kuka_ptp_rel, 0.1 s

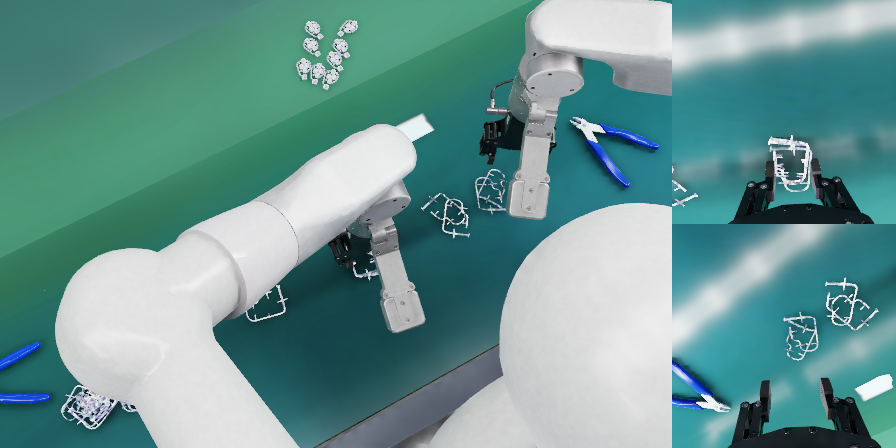R joints 78 57 -92 -104 -11 -9 80, 378 -237 100, 0 0 -100, 54 84 0, 46. L joints -88 6 118 -80 10 -21 -59, 376 -13 26, 1 0 -100, 14 99 0, 33. Camera 19 227 1221, 32 -18 -93, -49 -87 0

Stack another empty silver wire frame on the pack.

R: GRIP(45.2)
L: PTP_REL {A1 0.14, A2 -0.16, A3 0.12, A4 0.15, A5 0.29, A6 -0.24, A7 0.22}
L: GRIP(28.5)
